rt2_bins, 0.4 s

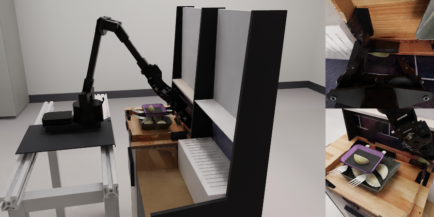R 349 -99 48, 61 -23 -76, 20 97 -14, 55. Camera 45 -1062 451, 20 92 -33, 98 -21 0

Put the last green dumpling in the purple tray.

0 131 125 120 135 125 117 0
